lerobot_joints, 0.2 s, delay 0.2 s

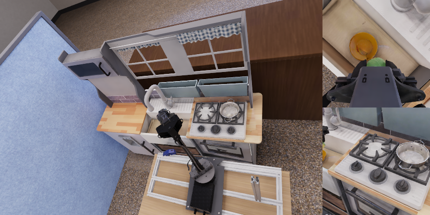R joints 43 21 19 3 30 -3, 272 268 27, 22 24 -94, 70 -71 -2, 32. Camera -202 -259 966, 45 49 -75, 27 -87 -41
{"j1.pos": 43.1, "j2.pos": 20.6, "j3.pos": 18.8, "j4.pos": 3.3, "j5.pos": 30.2, "j6.pos": -2.6, "grip.pos": 58}

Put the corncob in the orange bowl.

{"j1.pos": 48.3, "j2.pos": 33.3, "j3.pos": 11.2, "j4.pos": 0.1, "j5.pos": 25.3, "j6.pos": 3.9, "grip.pos": 49}
